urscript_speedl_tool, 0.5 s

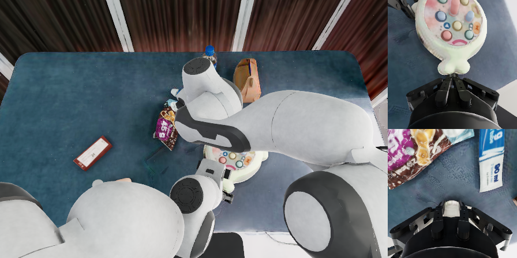R 45 842 383, 12 99 -11, 68 0 74, 34. L 70 840 174, 27 94 22, 91 -18 -36, 1. Camera 866, 0 90 43, 100 0 0

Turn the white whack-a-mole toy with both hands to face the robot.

speedl(in_tool([-0.015, 0.012, 0.003, 0.07, 0.00, 0.39]), a=5) # right
rq_move(255) # right
speedl(in_tool([-0.016, -0.054, -0.015, -0.08, -0.08, 0.39]), a=5) # left
rq_move(255) # left
